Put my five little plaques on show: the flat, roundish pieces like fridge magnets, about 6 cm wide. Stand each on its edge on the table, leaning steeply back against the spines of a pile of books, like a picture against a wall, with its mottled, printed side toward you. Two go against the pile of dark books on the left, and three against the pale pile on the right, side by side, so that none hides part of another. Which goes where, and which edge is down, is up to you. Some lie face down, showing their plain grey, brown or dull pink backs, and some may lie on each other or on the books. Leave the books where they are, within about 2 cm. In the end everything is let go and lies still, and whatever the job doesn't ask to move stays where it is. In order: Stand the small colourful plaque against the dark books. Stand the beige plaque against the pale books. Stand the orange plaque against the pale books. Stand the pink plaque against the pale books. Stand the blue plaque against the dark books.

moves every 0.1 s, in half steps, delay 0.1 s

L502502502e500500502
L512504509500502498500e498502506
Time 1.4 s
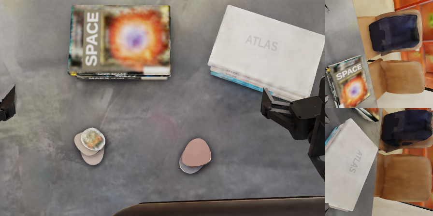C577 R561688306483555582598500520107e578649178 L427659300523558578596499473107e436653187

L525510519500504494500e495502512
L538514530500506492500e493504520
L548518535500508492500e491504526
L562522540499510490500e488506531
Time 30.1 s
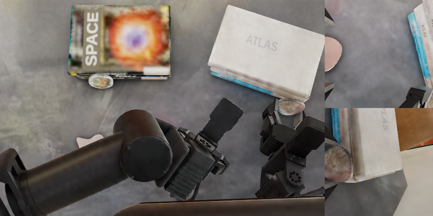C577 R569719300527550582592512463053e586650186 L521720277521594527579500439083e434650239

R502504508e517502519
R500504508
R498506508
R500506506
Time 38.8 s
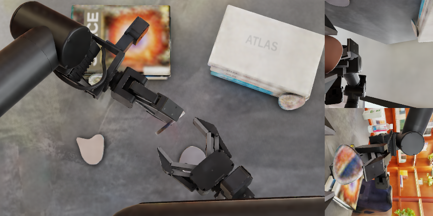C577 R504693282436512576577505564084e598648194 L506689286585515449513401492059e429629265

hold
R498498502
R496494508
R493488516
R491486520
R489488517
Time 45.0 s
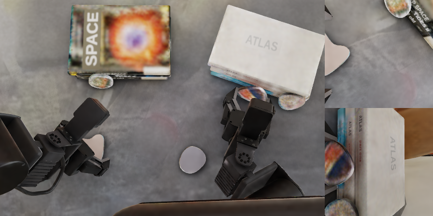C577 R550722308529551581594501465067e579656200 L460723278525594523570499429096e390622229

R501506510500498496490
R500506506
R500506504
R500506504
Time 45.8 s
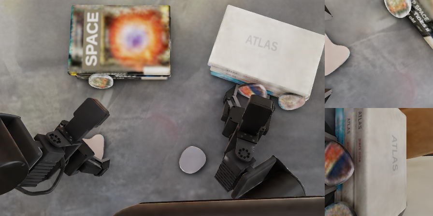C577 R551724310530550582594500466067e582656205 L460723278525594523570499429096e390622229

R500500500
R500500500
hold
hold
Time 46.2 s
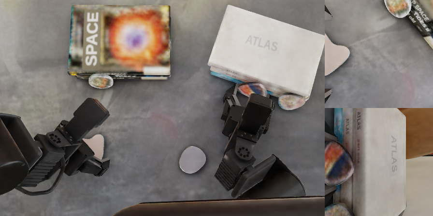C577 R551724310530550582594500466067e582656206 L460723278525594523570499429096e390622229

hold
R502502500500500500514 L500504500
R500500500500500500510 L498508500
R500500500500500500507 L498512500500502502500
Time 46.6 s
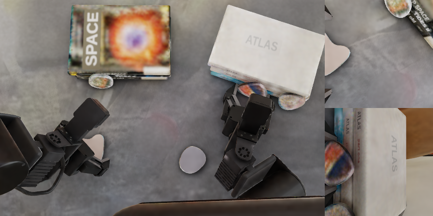C577 R551724310530550581594499466072e582656206 L459724279525594524570499429096e390622229

L500510498
L502508498500500500492
Re511498513 L500510500502500500492
Re513498515 L500512498500500500494
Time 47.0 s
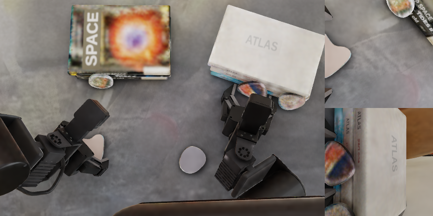C577 R551724310530550581594500466077e582656206 L459725279524594524570500428093e391623229

L502510496
R498498496 L502508500
R497498490 L502510498
R497498488 L502512498
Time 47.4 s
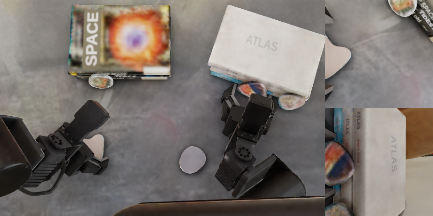C577 R551724310530550582594499466077e583656207 L459727279524594524570500428089e391624229

R499500490 L502508498
R498500492 L502506498
R497498490e514498509 L502506498
R495498488e514498509 L504506498
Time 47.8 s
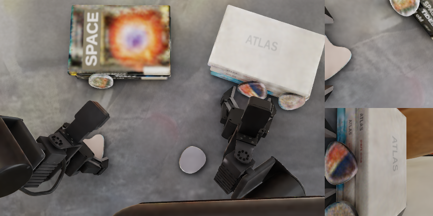C577 R551724308530550581594499466077e583656206 L459728279524594524570500428089e392624229

R496498494 L504504498
R498498494 L502504498
R499498490 L502506498
R497498486 L502506498
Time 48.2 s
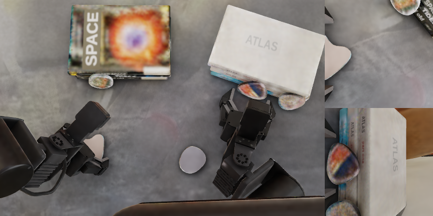C577 R550723307530550582594499466077e585655207 L459729278524594524570500428089e392624229

R499500490 L502504500
R499500490 L502504500
R499498490 L502504500
R497498486 L502504500
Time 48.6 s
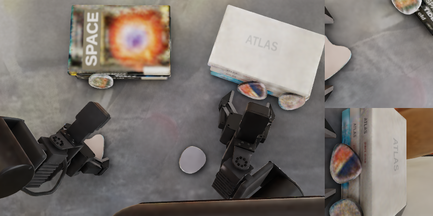C577 R549722305530550582594500466077e585655206 L459730278524594524570500428089e392625229

R499500490 L502504500
R500500500 L500500500
R500500500
hold
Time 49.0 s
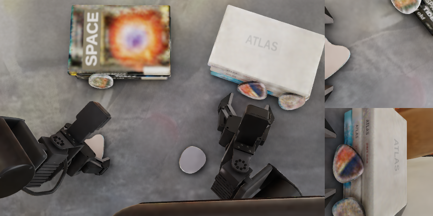C577 R549722304530550582594499466077e585655205 L459730279525594524570500428089e392625229

hold
L500496500
L498492498
L498490500
L498490502
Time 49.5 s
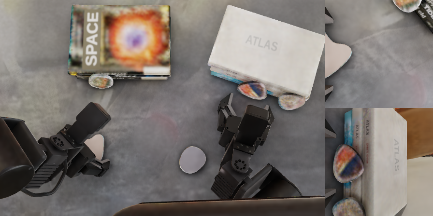C577 R549722304530550582594499466077e585655205 L459729278525594523570499428089e392624229

L498492504502500500472
L500494506502500500472
L500496506502500500479
L500498504500500500487
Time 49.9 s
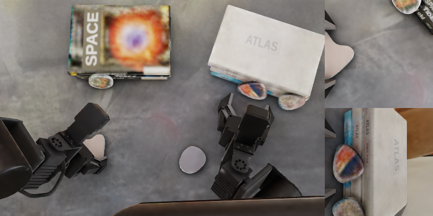C577 R549722304530550582594499466077e586655205 L459728277524594523569500428075e391624228

L502498504500500500487
L502498506502500500487
L502500504
hold
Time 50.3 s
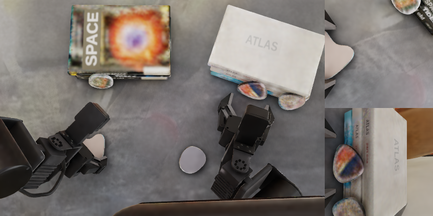C577 R549722304530550582594499466077e586655205 L459728278524594523569500428075e391624229

hold
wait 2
R490492493504494500500 L500474500498500498490
R479482489508488500500 L502448500
R463472478512478501500 L519436515487504487490
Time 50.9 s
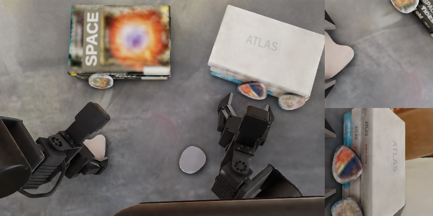C577 R548721304528548583595500468077e587655205 L459725277525594522569498428075e391623229

R452464471514472501500 L539440522473508476490
R448460467514468501500 L546444539470508472490
R446458469516468503500 L552450539468508470490
R450460469516470501505 L554452539466508470490
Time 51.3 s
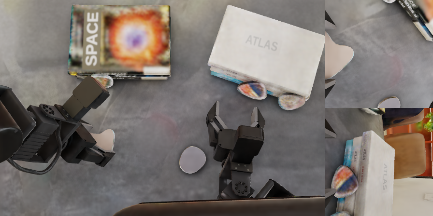C577 R538713299510539592599503488077e592653202 L467714279542591500563472428075e392620236

R448462467516470501505 L554452537466510470490
R448460469516468501505 L556452537466510468490
R448460469516470501500 L554456533466510470490
R450458471516470501500e517492491 L554458531464510470490
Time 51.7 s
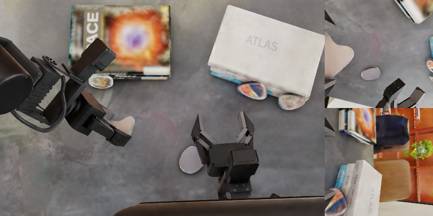C577 R528704293490527596599504510081e597650201 L478705284560575474547440436075e400622248

R448458471516468503500 L554456529464510470490
R452458469516470503500 L554458529464510470490
R450458469518470501500 L556458529464510470490
R448456471518470501500 L556458529464510472490
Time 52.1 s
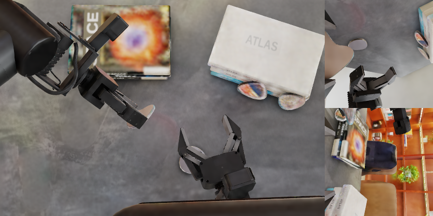C577 R517696287468516594595503532082e600649201 L489695289572549451526415454075e414623260

R449458473516470501500 L557458527464510472490
R456468492512478501505 L551468519471508476490
R463480512508486500505 L546478509477506481490
R473490522504494500500 L533492488487504489490
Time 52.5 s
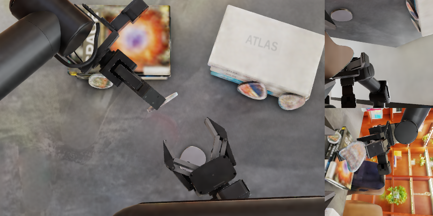C577 R508689284452507588588500548084e602648203 L500687293576520438505403475075e432624269

R481498525 L526506473
R489502515 L511506479
R496500506 L500500492
hold
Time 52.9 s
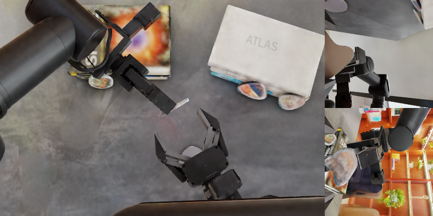C577 R505688287451505587587499549086e600650206 L504687289575516436502402478075e436626269

hold
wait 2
R500496506
R499490512
R497486518
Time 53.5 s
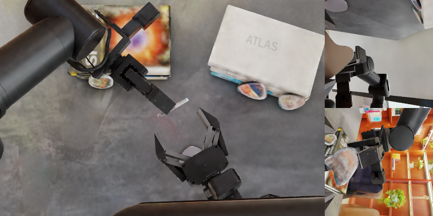C577 R505688288451506587587499549086e600650206 L504687290575516436502402478075e435626269

R497486522
R495490520
R493492518
R493494512
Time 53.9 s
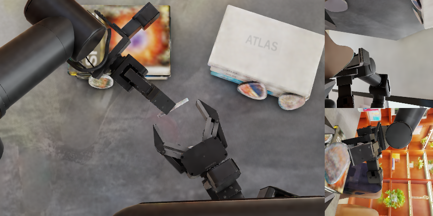C577 R504686292451506587587499549086e600650208 L504687289575516436502402478075e435626269

R495496510
R498498504502500500467
R498498502502500500467
R500498500500500500475
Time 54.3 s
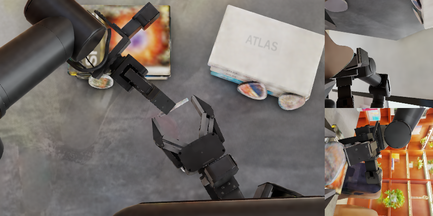C577 R503685293451505587587499549073e599650208 L504687289576516436502402478075e435626269

R500498500500500500488
R500498500500500500488
R500498500500500500488
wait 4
L500500500500500500514
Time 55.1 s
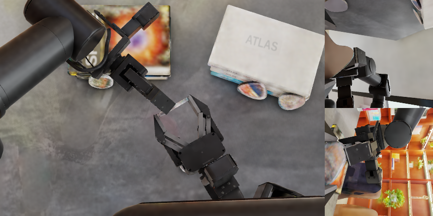C577 R503685293451506587587499549067e599650208 L504687290576516437502402478075e435626269

L500500500500500500514
L500502500500500500512
hold
hold
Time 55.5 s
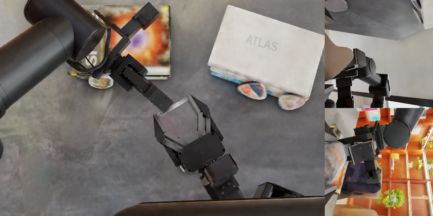C577 R503685293451505587587499549067e599650208 L504687290576516437502402478087e436626269

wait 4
R507500486 L485494519
R516500473 L468490538
R525512481494508498490 L458490540514494507500
R528524498490518497490 L456492528523488513500
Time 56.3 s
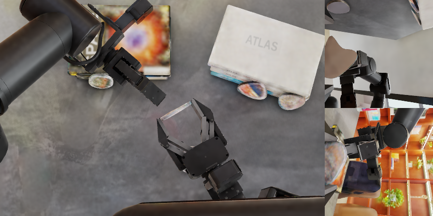C577 R506685291452506587588499548067e600649207 L500687293576517437503403477088e435624270

R527528516486524497490 L454490507531484514500
R525532523484524495490 L458494492537480516500
R524528527486526495490 L461494482539480516500
R524530527486526497490 L459496478539480516500
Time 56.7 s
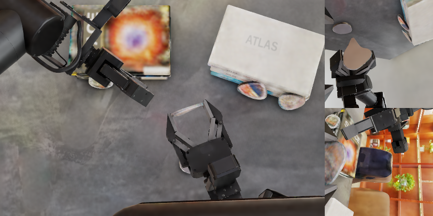C577 R512691294467516593594500533067e598650205 L493687295579540453518412456088e415621263

R525532525484526497490 L461496478537482516500
R526532528484526495490 L461498476537482518500e416474423
R524530527486526495490 L463498476537480518500
R524530527486526495490 L461498474537480518500
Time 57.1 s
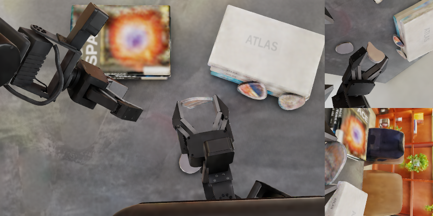C577 R517698299486527595599499515067e593653204 L486687292577560479536431437088e397617248

R526530530486526495490 L461500474537482518500
R526530532486526497490e456514501 L464500472537482518500
R526530530486526497490e454512505 L464500472537480518500
R526532528484528495490 L464502470535482518500
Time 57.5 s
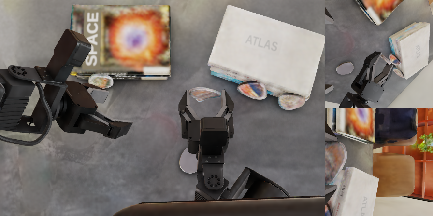C577 R523705305504537593600496497067e585655205 L479686289569572509554457427088e386610233

R524532527484528495490 L464502470535482518500
R524528531486526497490 L464502468535482518500
R522526527488522497490 L470504466529484516500
R521522525490520495490e478504541 L474506468525486513500
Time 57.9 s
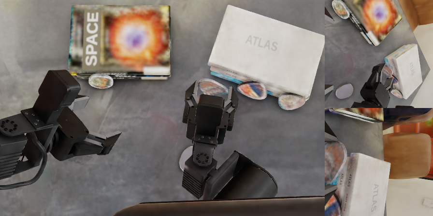C577 R528711310523546586597492479067e577657208 L471686286556573539568486428088e380603222

R513516519492516498490e490502539 L481504475517490511500
R507508518496510498490 L487504479512492507500
R502502508 L495502490506496502500
L496504492
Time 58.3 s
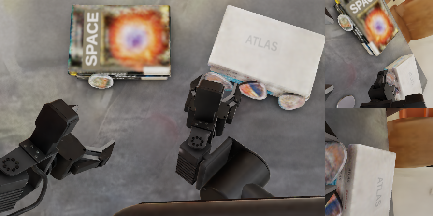C577 R531715313532550581595488470067e573657213 L468686283548570552573500432088e379600217

hold
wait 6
R502502506
R503506510500498500490
R503508512
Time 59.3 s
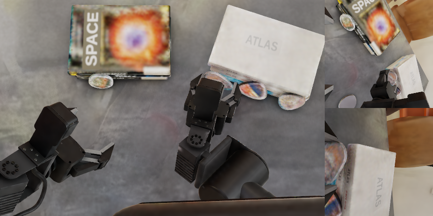C577 R531715314532550580594488469067e573657214 L468687282548571552573500432088e379600217

R505508512e515498525
R505508510e518496527
R503506510500496498490
R502506506
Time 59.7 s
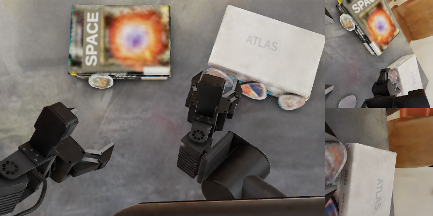C577 R532716316532550581595489470067e574657218 L468687282548571552573500432088e379600217

R502506502
R502506502
R502508500
R500508502e509496519
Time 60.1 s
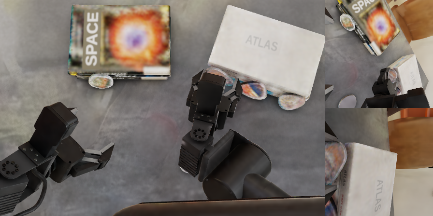C577 R532717317531550581595488471067e575657219 L468687282548571552573500432088e379600217

R500510500e511496521
R500500500500500500490
R500500500
hold
